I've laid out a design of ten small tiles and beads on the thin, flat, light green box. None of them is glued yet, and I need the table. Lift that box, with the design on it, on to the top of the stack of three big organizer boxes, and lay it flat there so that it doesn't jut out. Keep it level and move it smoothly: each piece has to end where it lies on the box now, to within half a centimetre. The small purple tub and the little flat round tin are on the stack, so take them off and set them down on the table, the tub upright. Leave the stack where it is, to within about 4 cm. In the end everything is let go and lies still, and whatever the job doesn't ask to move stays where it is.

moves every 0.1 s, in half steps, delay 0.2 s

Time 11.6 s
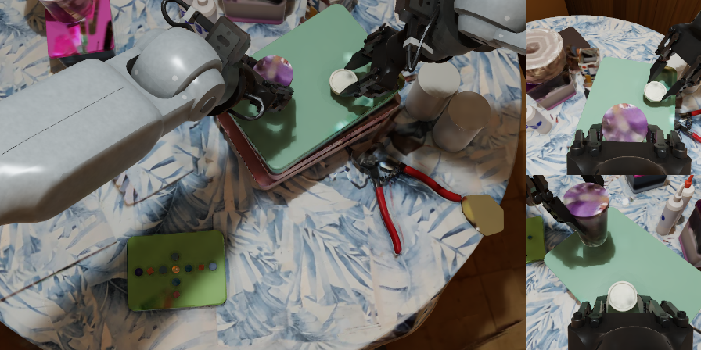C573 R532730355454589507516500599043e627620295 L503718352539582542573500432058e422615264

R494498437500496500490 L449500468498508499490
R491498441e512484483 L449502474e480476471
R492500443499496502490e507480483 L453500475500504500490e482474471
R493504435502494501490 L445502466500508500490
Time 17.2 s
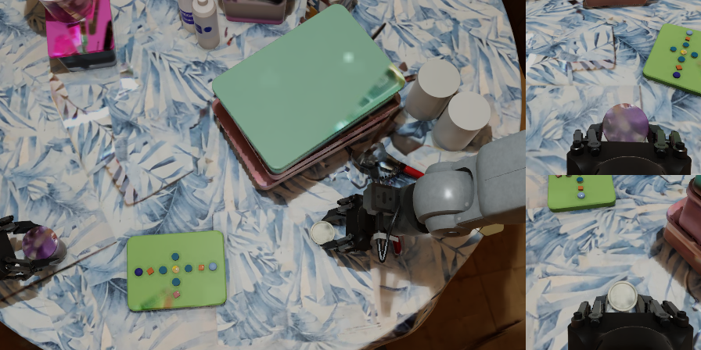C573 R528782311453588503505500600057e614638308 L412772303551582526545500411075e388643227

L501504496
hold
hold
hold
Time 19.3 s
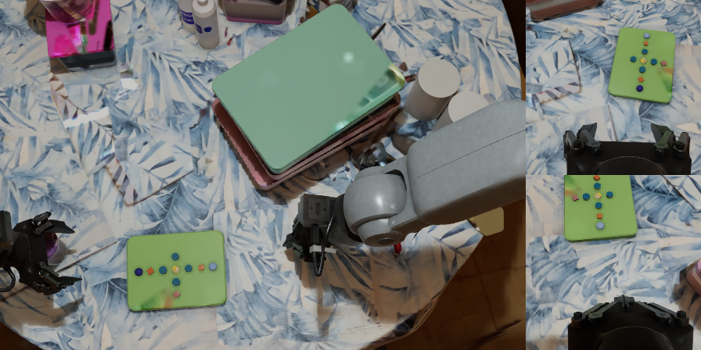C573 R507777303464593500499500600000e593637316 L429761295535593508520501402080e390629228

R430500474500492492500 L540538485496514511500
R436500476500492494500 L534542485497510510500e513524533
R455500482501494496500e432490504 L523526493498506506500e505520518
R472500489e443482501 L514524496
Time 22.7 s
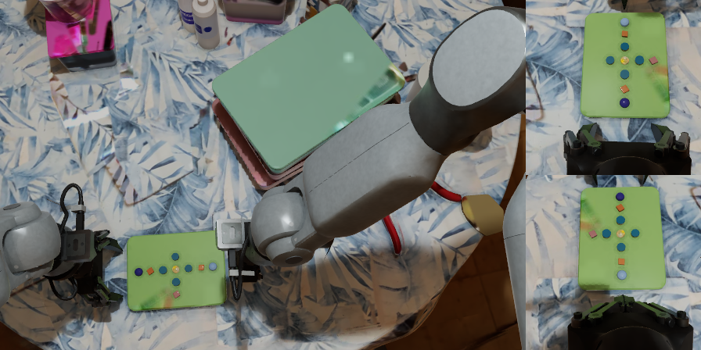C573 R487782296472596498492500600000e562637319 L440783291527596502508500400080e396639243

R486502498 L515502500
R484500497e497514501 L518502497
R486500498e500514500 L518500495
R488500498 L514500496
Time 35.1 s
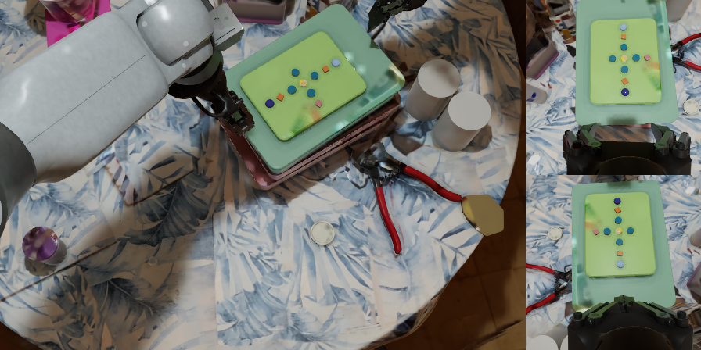C573 R542725378477596485447500584000e587611312 L492725345523596514553500415080e437608270

done
